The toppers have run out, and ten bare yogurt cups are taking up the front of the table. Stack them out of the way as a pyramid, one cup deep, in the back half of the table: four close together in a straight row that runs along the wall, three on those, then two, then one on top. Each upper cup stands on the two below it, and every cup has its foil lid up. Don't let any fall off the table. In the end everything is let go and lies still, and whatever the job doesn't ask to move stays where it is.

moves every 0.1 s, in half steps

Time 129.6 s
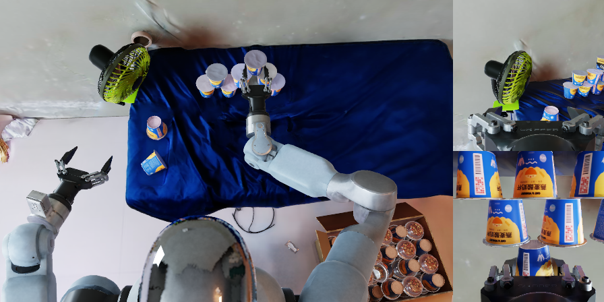C566 R526750440497488599400500497056e590721312 L411737358529530591595497470104e398741204

R499508498e499518488
R498504499e501516489
hold
hold
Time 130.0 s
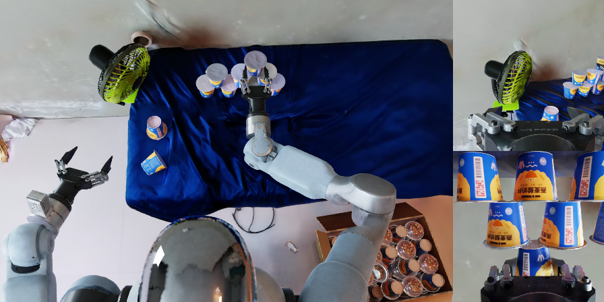C566 R526751440497488599400500497056e590723311 L411737358529530591595497470104e398741204

hold
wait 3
R500500500500498500528 L500500500500500500482
R500500500500498500528 L500500500500500500482
R504500501500500500523 L500500500500500500487
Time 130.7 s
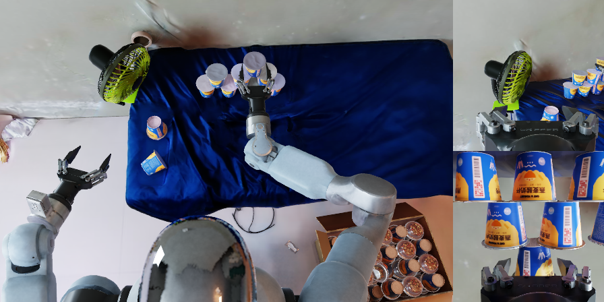C566 R525751440496488599400500496078e590723311 L411737358529530591595497470088e398741204

R502502499500502500508
hold
hold
hold
